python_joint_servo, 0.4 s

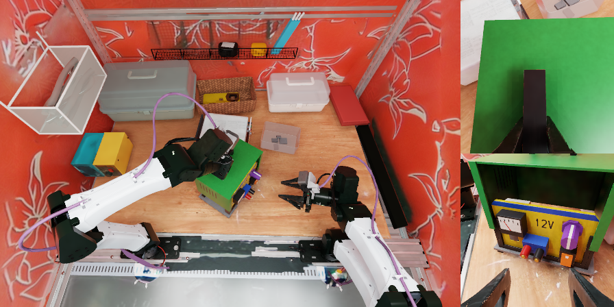R joints 2 40 13 -8 -69 -34, 165 -141 139, 25 94 -21, 97 -26 0, 45. L joints -55 75 69 -47 -14 -16, 238 50 211, 54 -33 -77, -54 -84 -2, 14. Camera -117 12 845, 51 3 -86, 2 -100 -2
right.servo_j([0.030, 0.697, 0.219, -0.148, -1.204, -0.590])
right.gripper.move(0.045)
left.servo_j([-0.951, 1.313, 1.203, -0.812, -0.251, -0.277])
left.gripper.move(0.014)

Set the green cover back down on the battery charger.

right.gripper.move(0.046)
left.servo_j([-0.951, 1.300, 1.149, -0.760, -0.249, -0.270])
left.gripper.move(0.000)
